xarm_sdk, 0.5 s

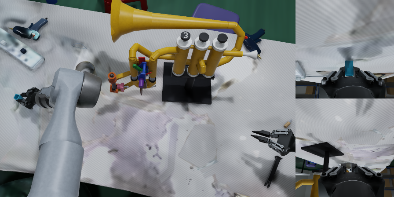R 437 -262 157, 25 84 -48, -96 28 -1, 13. L 435 710 26, 5 86 -52, -100 6 -1, 22. Camera 95 58 1046, 41 9 -91, 21 -98 0
right.set_servo_cartesian([437.4, -261.6, 156.6, -178.5, 61.2, -104.9])
right.set_gripper_position(107)
left.set_servo_cartesian([434.6, 709.9, 26.0, -179.1, 59.0, -92.5])
left.set_gripper_position(181)

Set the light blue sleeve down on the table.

right.set_gripper_position(113)
left.set_servo_cartesian([429.4, 657.2, 58.6, -179.7, 48.1, -93.1])
left.set_gripper_position(0)
